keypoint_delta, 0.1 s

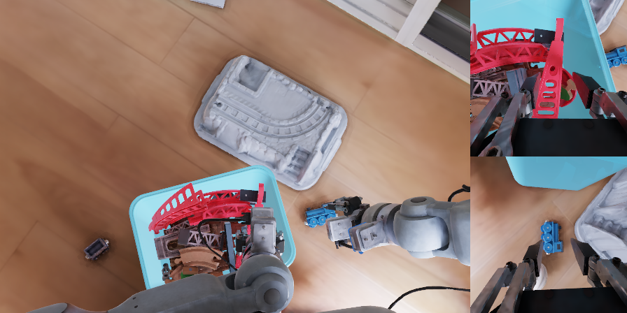R 201 1351 201, -40 90 20, -25 -31 92, 42. L 48 1319 173, 0 90 43, 100 1 -1, 46. Camera 1445, 0 97 24, 100 0 0

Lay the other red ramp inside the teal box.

R500500500501501496499499504 L491464496516497500507501507
